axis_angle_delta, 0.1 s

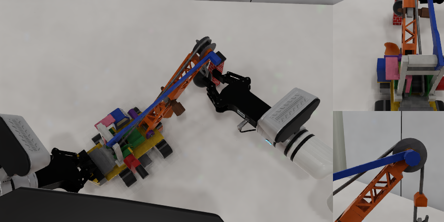R 424 -143 114, 76 60 -25, 62 -78 0, 20. L 261 109 98, 36 -50 -79, -80 -60 2, 12. Camera 97 -34 756, 38 -2 -93, -4 -100 0

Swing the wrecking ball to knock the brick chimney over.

right position: 0.5 0.5 -0.1; rotation: 0.36 -0.57 -0.74 0.1; gripper: 2.0
left position: 0.0 0.0 0.0; gripper: 0.0
